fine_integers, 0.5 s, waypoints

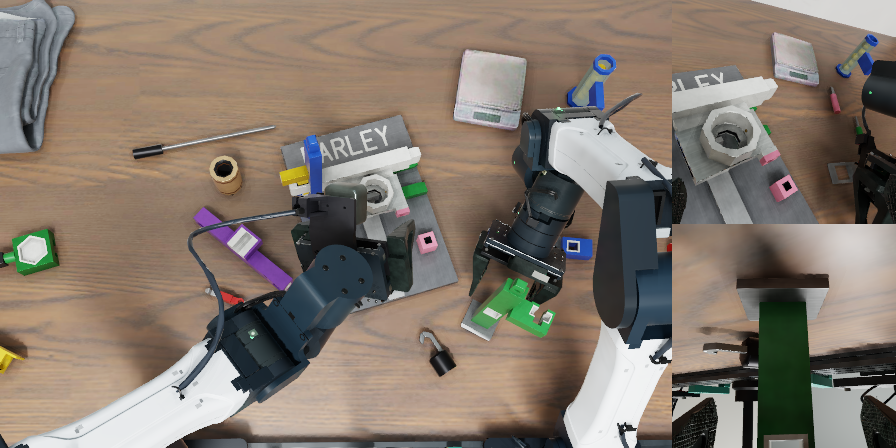R 211 -178 70, -64 32 -70, -46 -89 1, 67. L 272 -7 194, 77 -45 -46, -26 -87 41, 90. Camera 22 38 925, 33 0 -95, 0 -100 0
21073,-17847,6960,-26707,6502,11269,6734,27220,-722,19407,23276,-535,12331,8985

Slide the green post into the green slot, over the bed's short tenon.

19313,-16832,5497,-26521,6900,11068,6800,27217,-723,19403,23260,-523,12354,9100
